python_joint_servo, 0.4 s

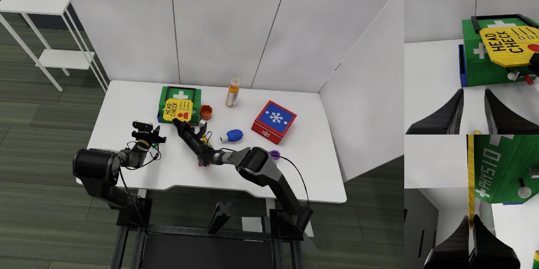R joints 58 136 -77 18 -52 82, 366 181 133, 73 69 -2, -4 1 -100, 4. L joints -4 88 -14 5 -44 -2, 335 273 116, 89 -11 -45, -12 -99 1, 25. Camera -136 40 961, 48 2 -88, 8 -100 2
right.servo_j([1.013, 2.373, -1.348, 0.308, -0.912, 1.424])
right.gripper.move(0.004)
left.servo_j([-0.062, 1.531, -0.248, 0.081, -0.772, -0.027])
left.gripper.move(0.025)

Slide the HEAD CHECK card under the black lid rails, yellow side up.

right.servo_j([1.000, 2.395, -1.374, 0.291, -0.915, 1.427])
right.gripper.move(0.000)
left.gripper.move(0.024)
